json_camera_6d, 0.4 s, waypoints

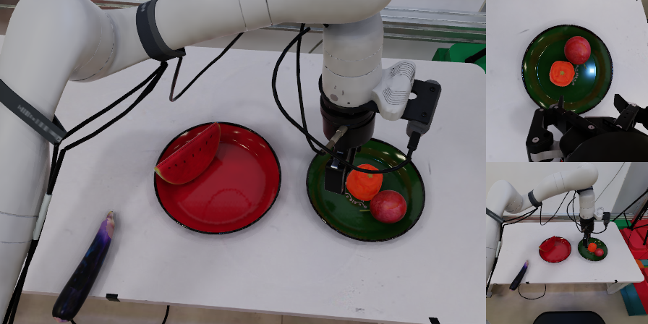R 177 15 776, 16 56 81, -41 79 -46, 88. Camera 801, 0 -50 -87
{"arm": {"position": [0.177, 0.015, 0.776], "rotation": [0.895, 0.261, -0.362, -0.415, 0.785, -0.460], "gripper": 0.088}}

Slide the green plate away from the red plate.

{"arm": {"position": [0.109, 0.001, 0.789], "rotation": [0.968, 0.095, -0.231, -0.201, 0.845, -0.496], "gripper": 0.089}}
